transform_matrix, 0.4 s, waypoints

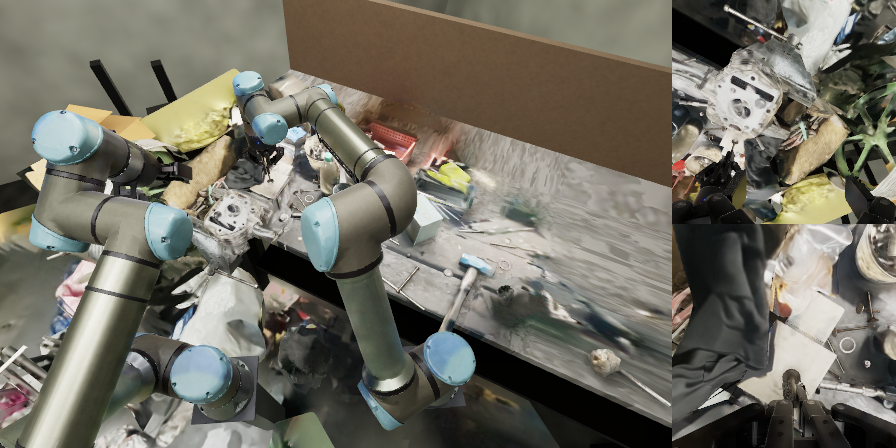R 612 163 198, -1 0 -100, 1 -100 0, 6. L 372 337 439, 50 -1 -87, 1 100 -1, 87. Camera -171 -10 1047, 55 -3 -83, -6 -100 0
right matrix: 1.000 0.009 -0.007 0.612 0.009 -1.000 0.001 0.163 -0.007 -0.001 -1.000 0.198; gripper: 0.006
left matrix: -0.866 0.008 0.500 0.372 0.004 1.000 -0.008 0.337 -0.500 -0.005 -0.866 0.439; gripper: 0.087

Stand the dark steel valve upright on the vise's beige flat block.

right matrix: 1.000 0.009 -0.008 0.612 0.009 -1.000 0.001 0.163 -0.008 -0.001 -1.000 0.189; gripper: 0.000
